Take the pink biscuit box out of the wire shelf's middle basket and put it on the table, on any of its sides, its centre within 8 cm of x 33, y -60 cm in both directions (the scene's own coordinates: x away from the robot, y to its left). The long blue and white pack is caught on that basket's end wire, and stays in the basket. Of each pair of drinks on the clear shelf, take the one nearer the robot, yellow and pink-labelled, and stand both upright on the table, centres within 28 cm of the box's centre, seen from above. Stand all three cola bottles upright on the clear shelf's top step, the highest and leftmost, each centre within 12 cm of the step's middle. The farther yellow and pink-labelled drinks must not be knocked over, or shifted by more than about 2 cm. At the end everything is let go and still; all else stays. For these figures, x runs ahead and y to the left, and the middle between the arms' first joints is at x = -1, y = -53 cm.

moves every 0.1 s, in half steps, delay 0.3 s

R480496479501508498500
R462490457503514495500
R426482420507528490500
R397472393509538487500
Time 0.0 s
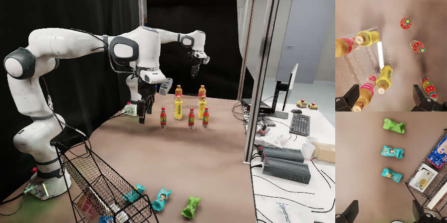C524 R477597446492600504477502403088e365540462 L554606662492599509464506407087e452543706

R376466381512544482500
R369464381514548480500
R368468385515548479500
R372472390513548477500
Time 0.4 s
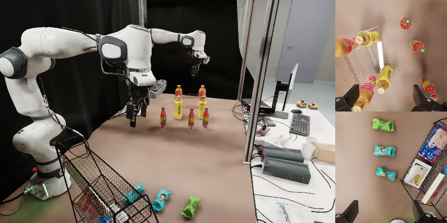C524 R469595433494600506465504407088e358539461 L554606662492599509464506407087e452543706

R376476391512548479500
R382478390512548479500
R386484387520538475500
R390492385526528469500
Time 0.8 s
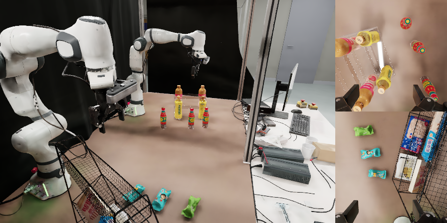C524 R449590412504599512444512418088e344539463 L554606662492599509464506407087e452543706

R393508380533516462500
R396520375538506458500
R408552383539502457500
R419576391541498458500
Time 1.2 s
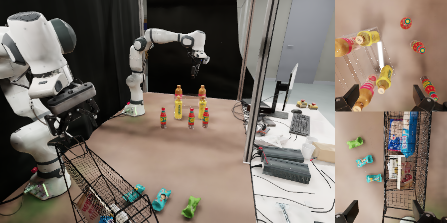C524 R430587393519596519431526433088e335541464 L554606662492599509464506407087e452543706

R448616420537496464500
R471646444532494468500
R497666476528494473500
R515676496525496474500
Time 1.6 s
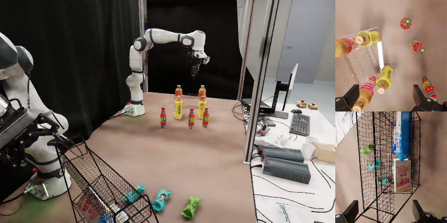C524 R414595374541584535438554443088e335541458 L554606662492599509464506407087e452543706

R527662506520498478500
R531644512516500480500
R533618515509500487500
R535600517504500491500
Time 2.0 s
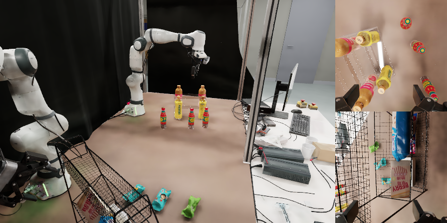C524 R412619371551571549448571452088e345541450 L554606662492599509464506407087e452543706

R537586520499500494500
R543578525497500493500
R548574533496502495500
R552572538
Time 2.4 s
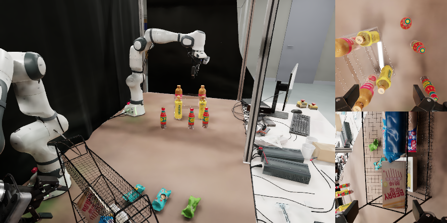C524 R416638375554565553452576457088e355541444 L554606662492599509464506407087e452543706

R554572542
R555570543
R550566540
R546562536
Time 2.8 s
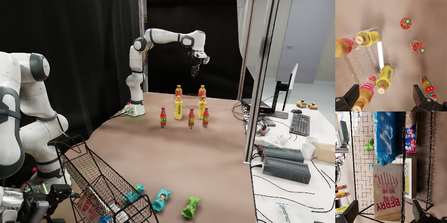C524 R422650380555565553452576457088e360542443 L554606662492599509464506407087e452543706

R531542522
R520524509
R511508498
R509500494
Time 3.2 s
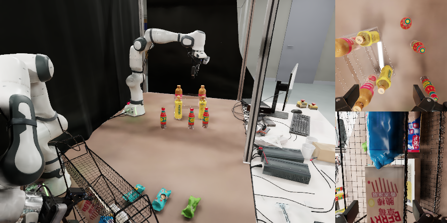C524 R429659387555564553452577457088e363542442 L554606662492599509464506407087e452543706

R506498495
R508498496
R508498496
R508498496
R508498496
R508498496
R505498496
hold
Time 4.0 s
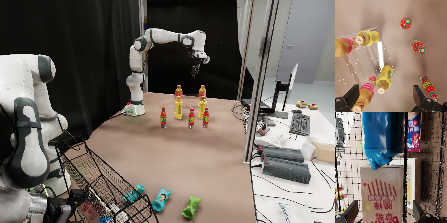C524 R430662388555565553452576457088e365543442 L554606662492599509464506407087e452543706

hold
hold
hold
R511504505500498500500
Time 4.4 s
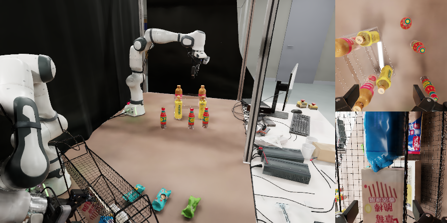C524 R431661387556564552453577456088e365543442 L554606662492599509464506407087e452543706

R522510508500496500500
R528518512
R527526514
R523534513
R518536512
R512534511
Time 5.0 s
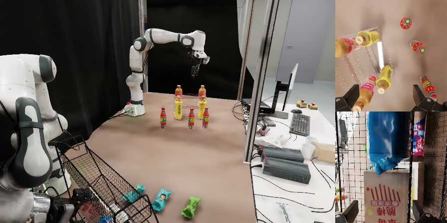C524 R433662388557564553454577456088e366543442 L554606662492599509464506407087e452543706

R509532508
R505522503
R503514499
R501510498
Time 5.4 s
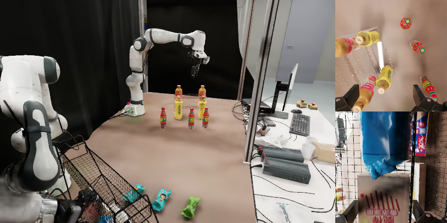C524 R436666390556564553454577455088e369544441 L554606662492599509464506407087e452543706

R501510498
R501510498
R501510498
R501508498
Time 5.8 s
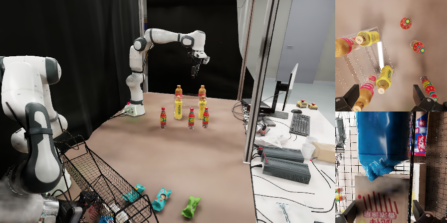C524 R437667391556564553454577456088e371544441 L554606662492599509464506407087e452543706

R499508497
R499508497
R499506497
R499506497
R499506497
R499506497
R499506497
R499506497
R499504497
R499504497
R499504497
R499504497
R499502497
R499502497
R499502497
R498502496
R494498491
R489492488
R486486485
R482478480
R475472476
R470468472
R466464472
R461462468
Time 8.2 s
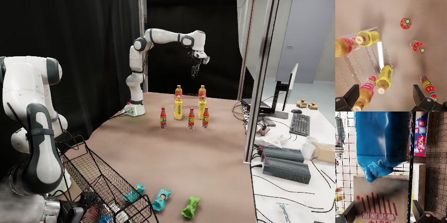C524 R437668390556564553454577455088e371544440 L554606662492599509464506407087e452543706

R457464468
R453466466
R451470466
R449474465
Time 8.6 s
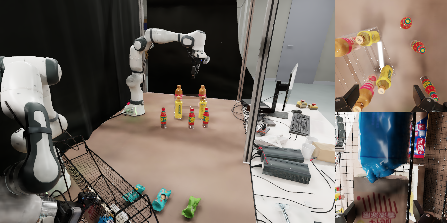C524 R436666388555564553455577454088e371544440 L554606662492599509464506407087e452543706

R446482465
R446488465501502506500
R445494467503500507500
R446500470503500507500
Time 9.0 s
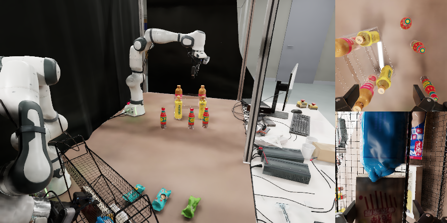C524 R434663385556563553456577454088e370544440 L554606662492599509464506407087e452543706

R446506470503498507500
R447512471503498507500
R449516472501496506500
R451518476501496506500
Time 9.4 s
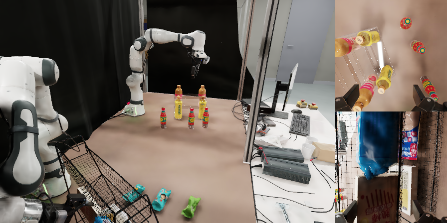C524 R430661381557563552455577455088e369544439 L554606662492599509464506407087e452543706

R454520478503496507500
R456520482504494505500
R460510484504494505500
R462496488505494503500
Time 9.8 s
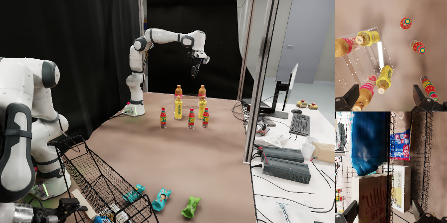C524 R426662377558564551454577455088e371545437 L554606662492599509464506407087e452543706

R467476495506494502470
R470454498506494502470
R479440512502494504473
R489430526499496509483
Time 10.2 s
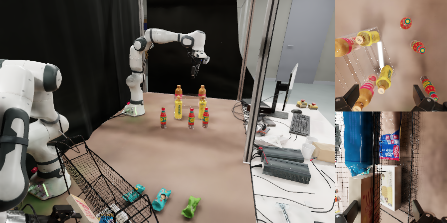C524 R422666373556566550453575454086e373547434 L554606662492599509464506407087e452543706

R498424542496498509492
R506420548493502510500
R503434546497504505500
R497448539
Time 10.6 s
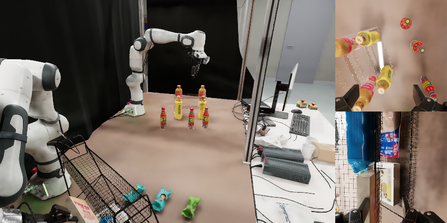C524 R420662372552569551451573451057e371546436 L554606662492599509464506407087e452543706

R490466532
R487478525
R487484523
R488484521
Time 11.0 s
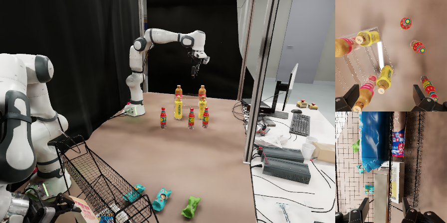C524 R422655375549572548449569448057e363543441 L554606662492599509464506407087e452543706

R489482519
R493480514
R496480509
R498486506
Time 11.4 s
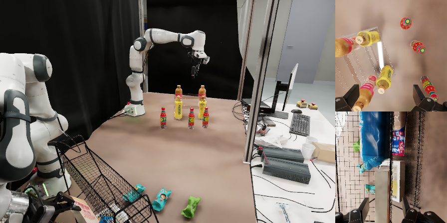C524 R421655376549572548448569449057e361542442 L554606662492599509464506407087e452543706

R498492503
R499496502
hold
hold
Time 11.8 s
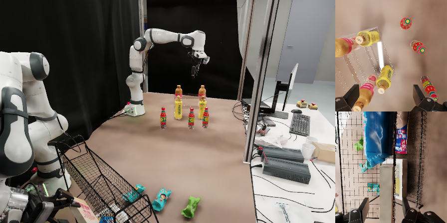C524 R421653378550572549448570450057e358541444 L554606662492599509464506407087e452543706

hold
R505510506
R514524515497500501500
R521536522
R526540525497498501500
R524528519498500499460
R520516509499500497460
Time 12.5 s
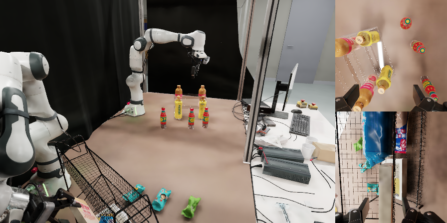C524 R421655379550572548448569450057e358541444 L554606662492599509464506407087e452543706

R516506501499502497460
R512502496501502496460
R512502496501502496464
R512502496501502496474
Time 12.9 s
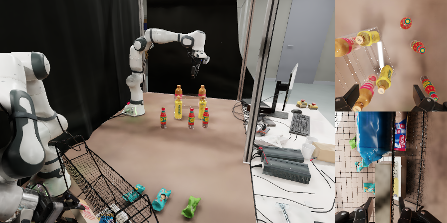C524 R422659382547574548447568449040e358541444 L554606662492599509464506407087e452543706

R512502496501502496482
R509504497499502497482
R502488487499502497482
R494470477
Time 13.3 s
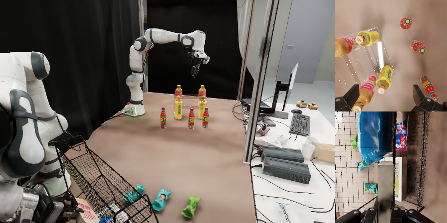C524 R423659382548573548447568449018e358541444 L554606662492599509464506407087e452543706

R485452465
R473436455
R462422450
R455416445
R468434458
R479456474
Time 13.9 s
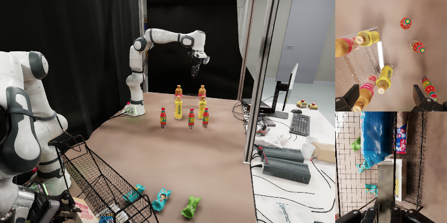C524 R421654379549574547447567448018e356541445 L554606662492599509464506407087e452543706

R491478492
R497488501506496502490
R498492503506496502490
R497492501504496501490
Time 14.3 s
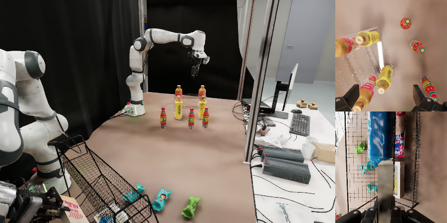C524 R417646372550574545447567448018e354541445 L554606662492599509464506407087e452543706

R497492501504496501490
R497492501504496501490
R497492501504496501490
R497492501504496501490
R497492501504496501490
R497492498
R497496493
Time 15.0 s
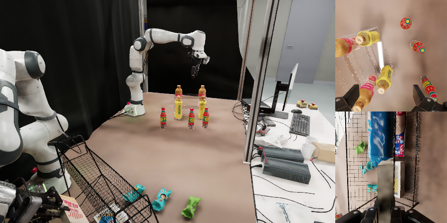C524 R417646373550574545447568449018e354541445 L554606662492599509464506407087e452543706

R499502494
R501504496
R499506497
R499504497
